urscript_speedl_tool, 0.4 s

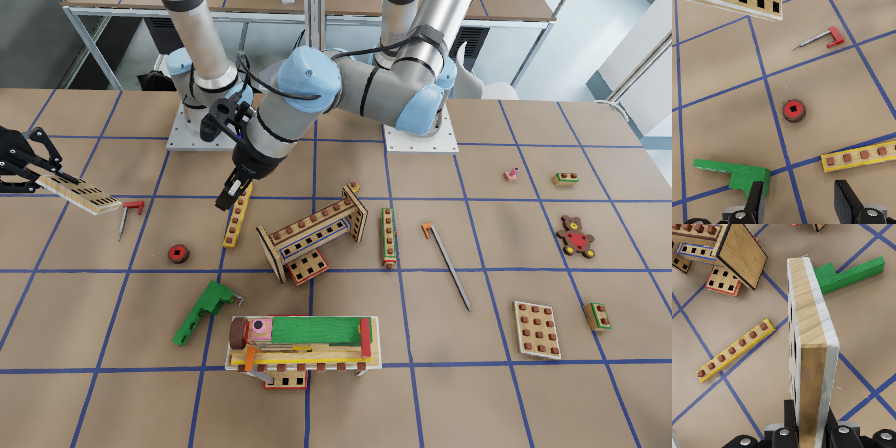R -484 495 359, 48 88 2, -55 32 -77, 17. L -189 515 354, -56 83 -5, 22 21 95, 51. Camera 809, 4 87 50, 100 -4 0

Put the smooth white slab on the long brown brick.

speedl(in_tool([0.043, -0.020, 0.028, 0.07, 0.20, -0.26]), a=5) # right
rq_move(255) # right
speedl(in_tool([0.022, -0.014, -0.020, 0.03, 0.27, -0.21]), a=5) # left
rq_move(109) # left
